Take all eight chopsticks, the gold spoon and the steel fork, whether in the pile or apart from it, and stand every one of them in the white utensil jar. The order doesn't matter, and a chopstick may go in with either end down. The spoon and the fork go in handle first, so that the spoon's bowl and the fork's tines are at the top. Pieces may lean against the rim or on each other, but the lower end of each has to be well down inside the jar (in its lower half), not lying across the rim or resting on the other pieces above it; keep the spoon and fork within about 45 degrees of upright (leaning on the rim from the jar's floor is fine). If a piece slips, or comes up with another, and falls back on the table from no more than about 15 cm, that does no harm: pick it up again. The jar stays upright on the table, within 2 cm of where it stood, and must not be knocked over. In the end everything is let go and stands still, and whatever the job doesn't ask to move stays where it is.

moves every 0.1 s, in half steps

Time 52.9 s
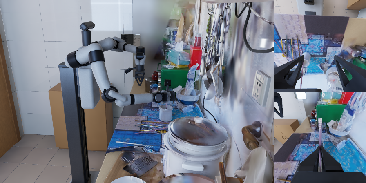C520 R549646641508530595600500491006e460615563 L503635670502600500507500600089e449571736

hold
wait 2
R500500500500500500521
R500502500500500500521
R493504488494494495516
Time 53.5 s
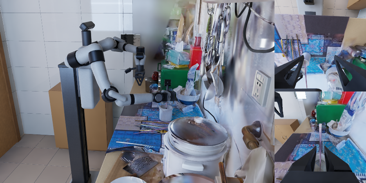C520 R549646641508530595600499492024e460615562 L503635670502600500507500600089e449571736

R485506475486486491500
R460518435471472482500
R443522405461458471500
R428534385459456470500
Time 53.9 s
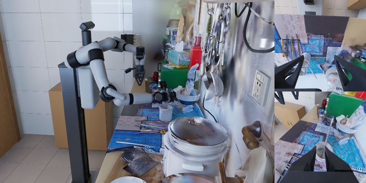C520 R540650627494548587597484516025e458610555 L503635670502600500507500600089e449571736

R420538383460458472500
R416544383461460475500
R416544381463462476500
R414542382465464477500
